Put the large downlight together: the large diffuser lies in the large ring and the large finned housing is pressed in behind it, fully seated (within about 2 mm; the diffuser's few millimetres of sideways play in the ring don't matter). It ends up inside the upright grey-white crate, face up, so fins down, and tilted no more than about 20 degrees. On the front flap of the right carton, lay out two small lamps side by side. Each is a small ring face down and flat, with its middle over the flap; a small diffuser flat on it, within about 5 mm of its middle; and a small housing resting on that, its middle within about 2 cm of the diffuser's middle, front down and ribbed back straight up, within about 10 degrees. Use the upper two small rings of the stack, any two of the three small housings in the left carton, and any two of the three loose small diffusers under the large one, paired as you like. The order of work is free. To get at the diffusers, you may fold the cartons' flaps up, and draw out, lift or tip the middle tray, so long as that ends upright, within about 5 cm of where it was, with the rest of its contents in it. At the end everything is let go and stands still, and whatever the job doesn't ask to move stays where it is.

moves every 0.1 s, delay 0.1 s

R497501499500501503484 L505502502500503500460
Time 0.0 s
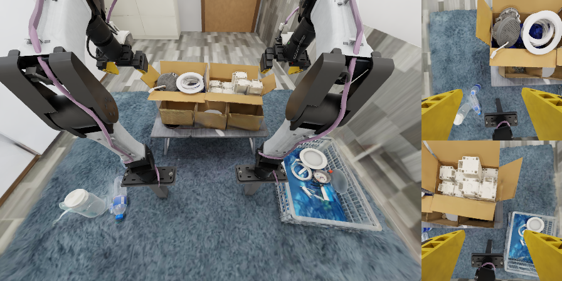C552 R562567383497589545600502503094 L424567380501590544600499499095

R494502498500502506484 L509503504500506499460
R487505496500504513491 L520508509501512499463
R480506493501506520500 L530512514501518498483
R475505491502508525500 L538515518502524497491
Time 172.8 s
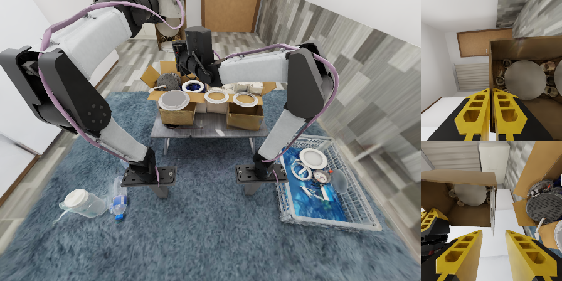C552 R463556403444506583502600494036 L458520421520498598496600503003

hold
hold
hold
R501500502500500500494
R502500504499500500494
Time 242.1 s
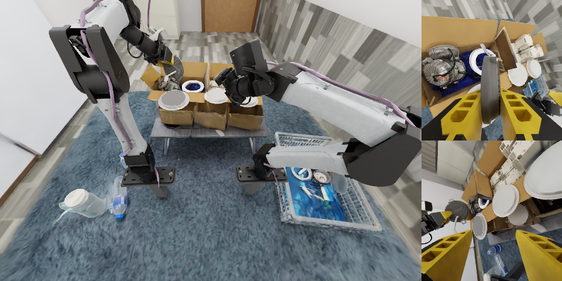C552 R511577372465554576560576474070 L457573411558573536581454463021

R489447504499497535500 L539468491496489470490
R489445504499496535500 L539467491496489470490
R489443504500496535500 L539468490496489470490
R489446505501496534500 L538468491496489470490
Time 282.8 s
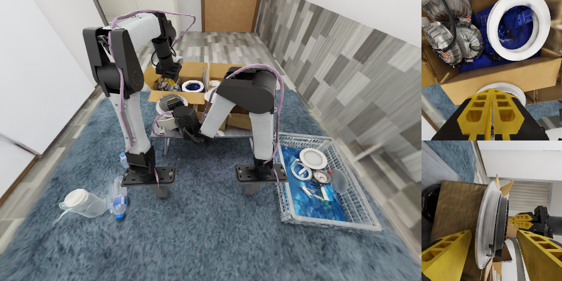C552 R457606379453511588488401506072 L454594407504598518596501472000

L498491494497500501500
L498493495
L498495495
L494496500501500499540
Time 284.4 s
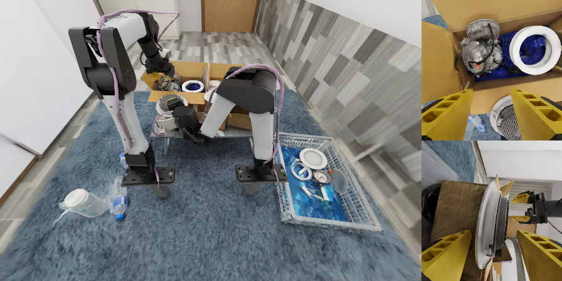C552 R457606379453511588488401506072 L443592417507594535598500478060

L496487506509502497500
L495487505509501498500
L495488504509501498500
L497488502507502498500
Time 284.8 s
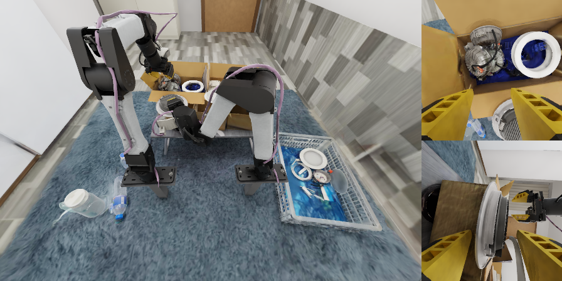C552 R457606379453511588488401506072 L441591418508592538598500479060

L499488501507502498500
L499488500506502499500
L500488500506502499500
L500488499505502499500
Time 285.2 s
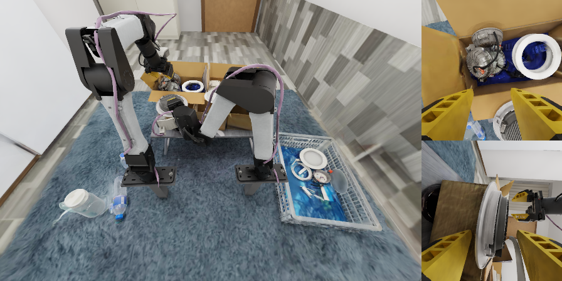C552 R457606379453511588488401506072 L441591419509591540598500479060

L500488499505502499500
L500488499505502499500
L500488499505502499500
L500488499505502499500
L500488499505502499500
L499490499505502499500
L499494499503501499500
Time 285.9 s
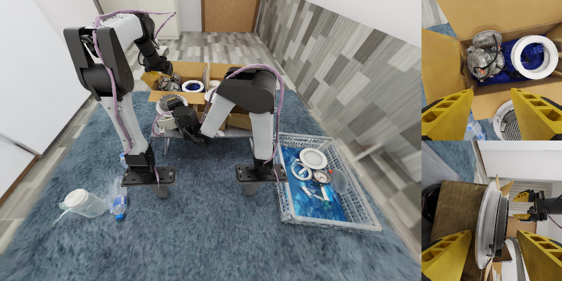C552 R457606379453511588488401506072 L441589419509590542598500478060

hold
L500502501
L500503501
L500503501
L500503501
L500503501
L500503501
L500503501
L500503501
L500503500
L500503500
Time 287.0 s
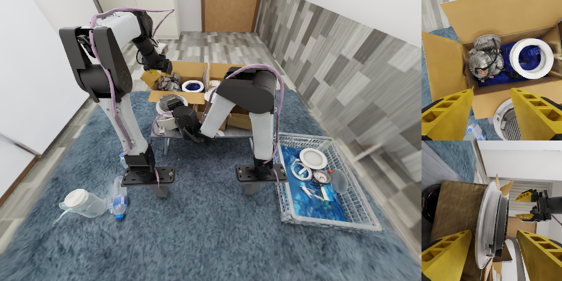C552 R457606379453511588488401506072 L441587419511589544597500477060

L500503500
L500503500
R499500503500500500488 L500503500
R497500506500500500488 L500503500
R497499506500500500460 L500502500
R497499506500500500460
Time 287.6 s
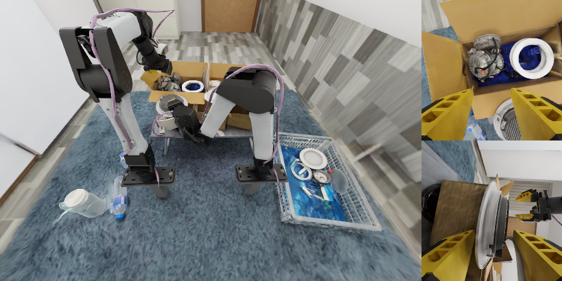C552 R457606379453511588488401506053 L441588419511589544597500477060

R497496504501500500460
R501504503499501496469
R501501504499501496470
R501498504499501496470
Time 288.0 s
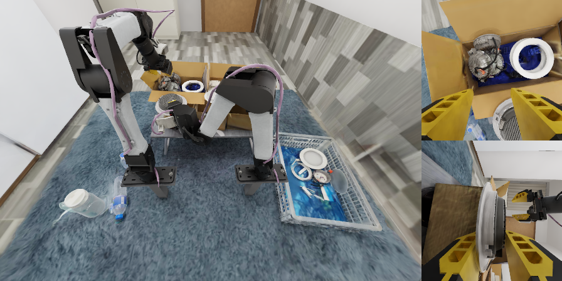C552 R456604380452508587492400504032 L441588419511589544597500477060

R501495504499501496490
R501492504499501496490
R501489504499501497490
R501487503
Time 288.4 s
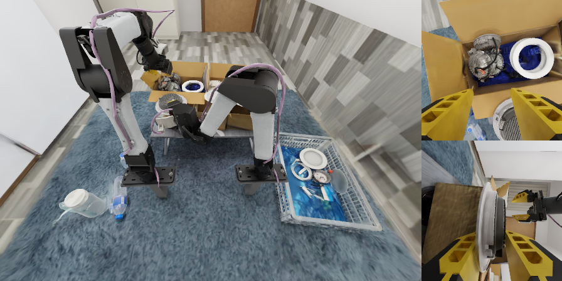C552 R456603380452509587490401505032 L441588419511589544597500477060

R500487503
R500487503
R500488503
R500488503
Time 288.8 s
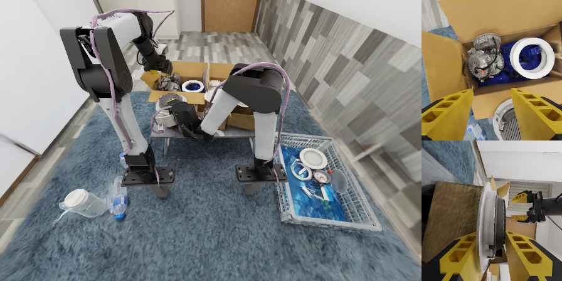C552 R456602380452511587487401506031 L441588419511589544597500477060

R500489503
R500489503
R500489503
R500489503
R500489504
R500489503
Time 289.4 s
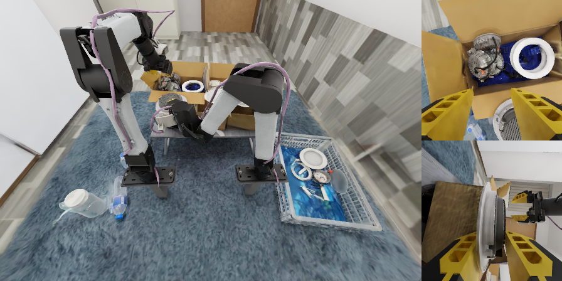C552 R456602380452512587487401506031 L441588419511589544597500477060

R500490503
R500490503
R500490503
R500490503
R500490503
R500490503
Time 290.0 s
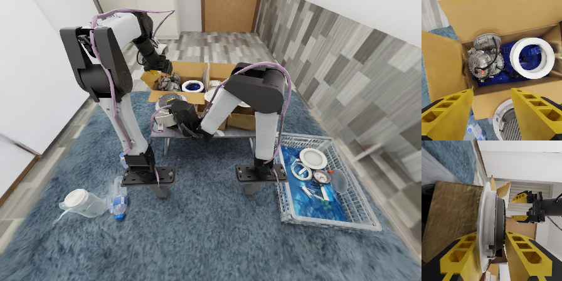C552 R456602380452512587486401506031 L441588419511589544597500477060

R500491503
R500492503
R500493502
R500493502
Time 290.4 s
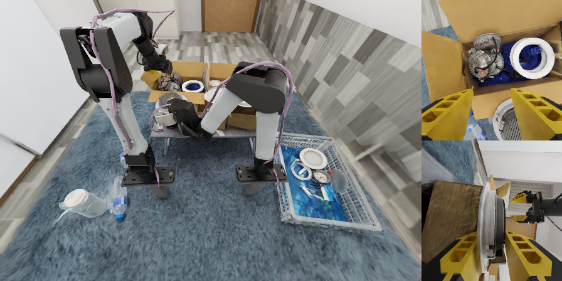C552 R456601380453512587486401506030 L441588419511589544597500477060

R500494502
R500494502
R500494502
R500494502
R500494502
R500494502
R500494501
R500495500
R500495500
R500495500
R502489499500502504490
R503484497498503506490
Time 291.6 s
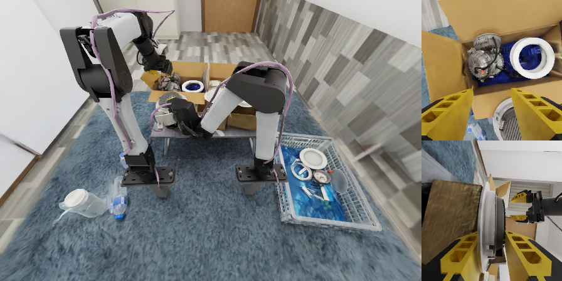C552 R456601380453512587486401506030 L441588419511589544597500477060

R507470494496506511490
R510458491494509517490
R509460492495508516490
R509459489494509518490
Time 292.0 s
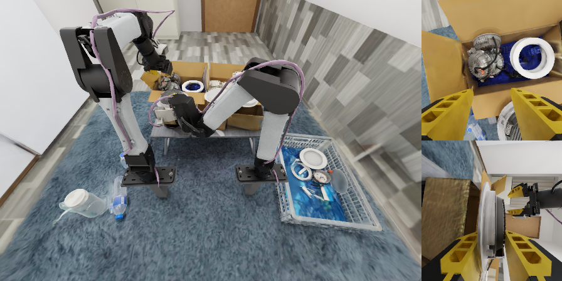C552 R459594380457513589493401511030 L441588419511589544597500477060

R511463488492509518490
R510472489493508514490
R517473490492510517490
R525475490491511519490
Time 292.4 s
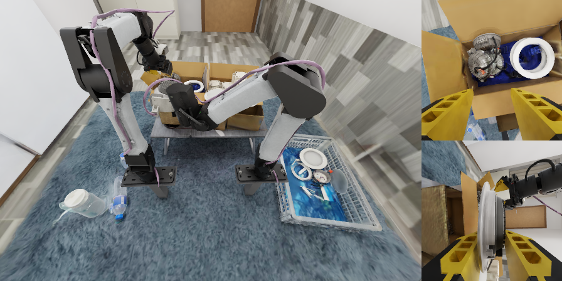C552 R462583377461513591510402517030 L441588419511589544597500477060

R536481490489513521490
R543484491489513523490
R533491493492511518490
R535500493491511517490
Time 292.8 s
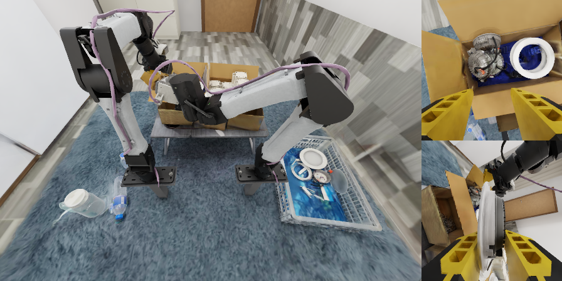C552 R472575375468514594531408524030 L441588419511589544597500477060

R538508493490511515490
R531510494492509511490
R536505494492510514490
R539504494491511516490
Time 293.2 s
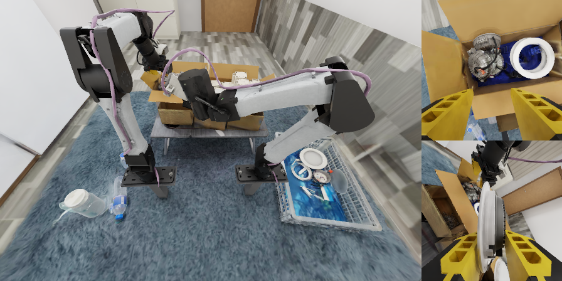C552 R482574373474518595547416529030 L441588419511589544597500477060

R533506494492509512490
R537504495492511514490
R540506496491512514490
R533507497492511511490
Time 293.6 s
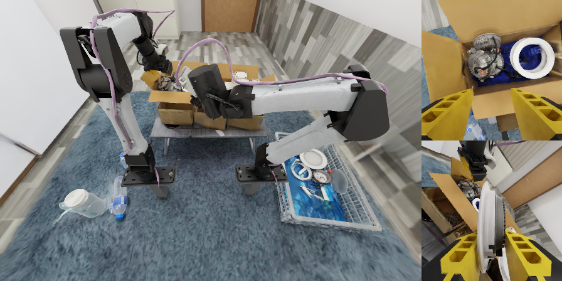C552 R491572371477522595561428532030 L441588419511589544597500477060

R537504496492511513490 L500500502501498502487
R539503495491512515490 L500501503501497504487
R532501496493510512490 L499501503501497504492
R534497496492510515490 L498503506502493508500
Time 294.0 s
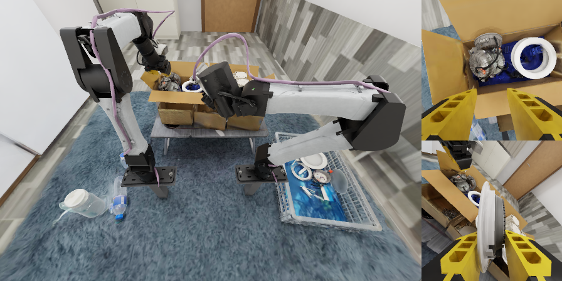C552 R503573370483528595573439531030 L440588419509590544598501478047

R535496495491510516490 L499505510502489512500
R528497496493508513490 L500505510502490511500
R531497494492509515490 L498507511502488514500
R533499494491509516490 L494505513504485516500
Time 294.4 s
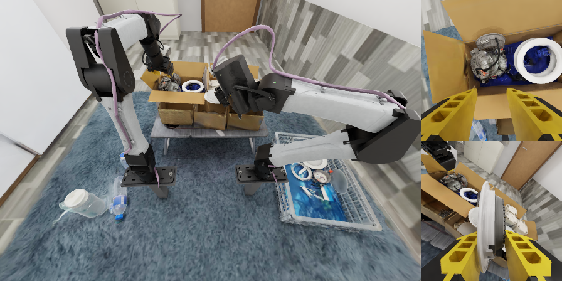C552 R514571368488532594584454527030 L442590420499590544598509483047

R526500496492507512490 L493501511504487514500
R530499495492508514490 L493501512505486515500
R531499495491507516490 L492501513505484517500
R524500497493506513490 L492500511505486515500
